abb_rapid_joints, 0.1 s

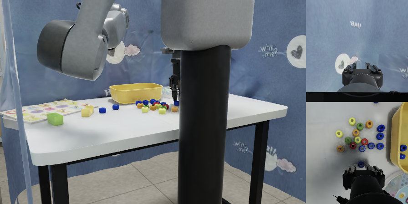R joints 43 71 -132 102 76 -21 -8, 371 -181 13, 0 0 -100, 100 0 0, 38. L joints 69 -67 -7 -122 -21 17 -69, 476 315 303, 81 57 -8, 58 -82 0, 39. Camera -556 464 268, 85 -48 -22, -49 -87 0
T_ROB_R: MoveAbsJ [42.9,70.8,-132.2,102.3,76.4,-21.4,-7.6], vmax, fine, tool0;
T_ROB_R: g_MoveTo 38.2;
T_ROB_L: MoveAbsJ [69.4,-66.8,-6.6,-122.3,-21.1,17.5,-68.9], vmax, fine, tool0;
T_ROB_L: g_MoveTo 39.2;

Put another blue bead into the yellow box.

T_ROB_R: MoveAbsJ [42.6,70.9,-132.1,102.0,76.5,-21.4,-7.6], vmax, fine, tool0;
T_ROB_R: g_MoveTo 7.7;
T_ROB_L: g_MoveTo 39.6;
